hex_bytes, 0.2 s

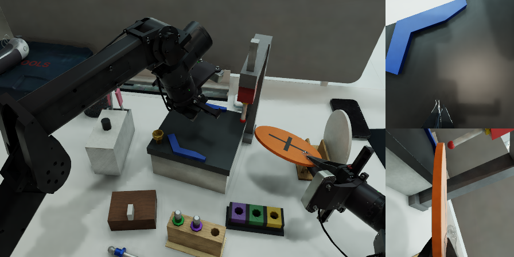R 238 470 386, -54 9 83, 31 -90 30, 6. L 0 463 516, 23 93 28, 77 1 -64, 0. Camera 606, 0 70 72, 100 0 0

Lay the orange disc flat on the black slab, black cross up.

8357DD80083B90368BFFF800800800800800800FFF
